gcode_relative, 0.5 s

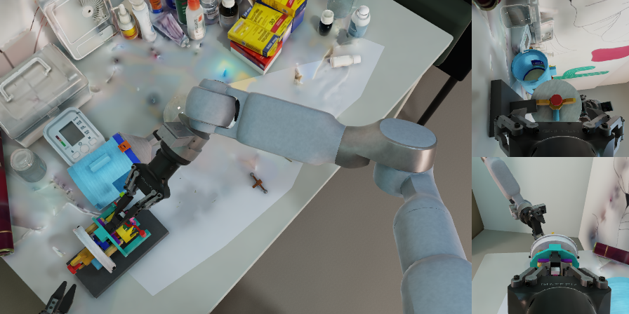R 493 41 170, -10 87 -49, 99 12 0, 17. L 456 191 118, 53 -84 5, -13 -2 99, 101. Camera 126 24 1280, 28 -21 -94, -59 -81 0

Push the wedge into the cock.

T1 G91 G1 X-1.2 Y8.9 Z0.8 A0.0 B0.0 C0.0 S0.0
T2 G91 G1 X0.0 Y0.0 Z0.0 A0.0 B0.0 C0.0 S101.8
